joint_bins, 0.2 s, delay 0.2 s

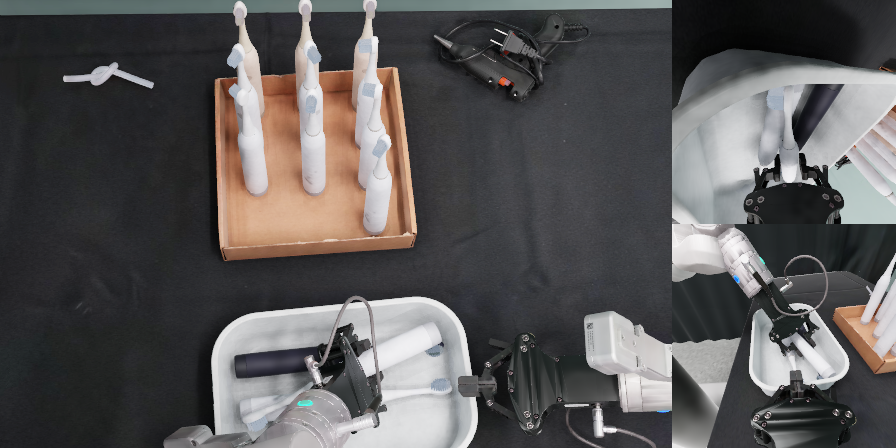R joints 26 50 -49 -77 39 -16 64, 368 -120 76, 3 96 -29, 100 -4 -1, 0. L joints -6 7 39 -106 -120 -53 53, 398 -23 41, 53 -30 -79, 83 36 42, 27. Camera 171 7 978, 37 0 -93, -1 -100 0

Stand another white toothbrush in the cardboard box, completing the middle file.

128 128 128 128 128 128 128 0 128 128 128 128 128 128 128 102
